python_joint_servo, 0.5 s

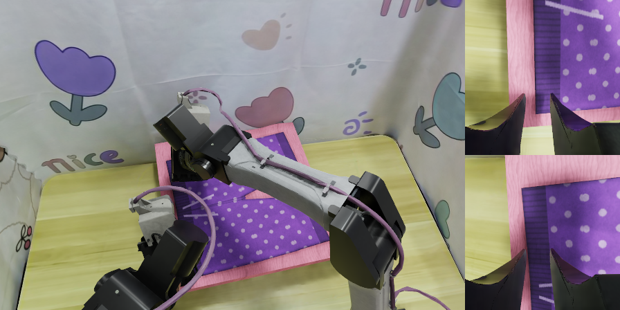R joints 43 111 95 -37 12 41, 367 99 149, 57 26 -78, 6 -96 -28, 25. L joints -45 46 42 -50 -24 -45, 177 117 139, 66 -9 -74, 7 -98 17, 26. Camera -50 53 834, 54 -9 -84, -16 -99 0
right.servo_j([0.749, 1.933, 1.664, -0.651, 0.205, 0.715])
right.gripper.move(0.025)
left.servo_j([-0.788, 0.810, 0.728, -0.873, -0.420, -0.784])
left.gripper.move(0.026)

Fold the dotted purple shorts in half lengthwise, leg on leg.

right.servo_j([0.661, 1.966, 1.972, -0.975, 0.240, 0.073])
right.gripper.move(0.033)
left.servo_j([-0.836, 0.828, 0.906, -1.081, -0.456, -0.902])
